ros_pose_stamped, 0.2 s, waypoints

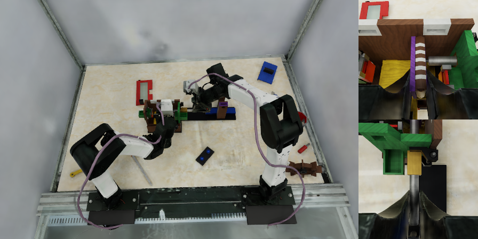R 360 -35 112, 5 77 -64, 100 -4 2, 13. L 345 83 98, 97 -3 -24, -3 -100 0, 16. Camera -194 7 963, 51 2 -86, -2 -100 -4
right_pose: {position: {x: 0.3599, y: -0.0347, z: 0.1123}, orientation: {x: -0.650, y: -0.630, z: -0.313, w: 0.287}}
right_gripper: {position: 0.0128}
left_pose: {position: {x: 0.3453, y: 0.0833, z: 0.0979}, orientation: {x: 0.788, y: -0.012, z: 0.615, w: 0.010}}
left_gripper: {position: 0.0161}

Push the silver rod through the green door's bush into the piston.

right_pose: {position: {x: 0.3596, y: -0.0289, z: 0.1125}, orientation: {x: -0.650, y: -0.631, z: -0.310, w: 0.289}}
right_gripper: {position: 0.0000}
left_pose: {position: {x: 0.3453, y: 0.0832, z: 0.0979}, orientation: {x: 0.788, y: -0.012, z: 0.615, w: 0.011}}
left_gripper: {position: 0.0000}
